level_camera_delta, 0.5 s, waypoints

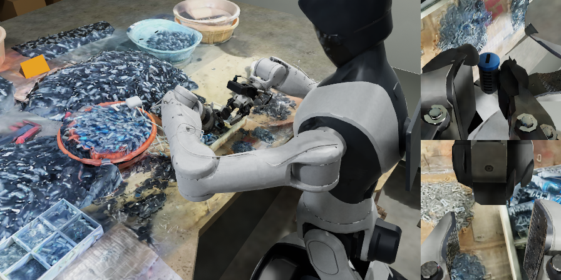R 66 795 1039, -65 50 -57, -66 0 75, 45. L 40 806 1016, 53 71 47, 53 -71 46, 11. Camera 928, 0 65 76, 100 -1 0

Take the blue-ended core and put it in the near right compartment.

R485511485500500500501 L500500500500500500489
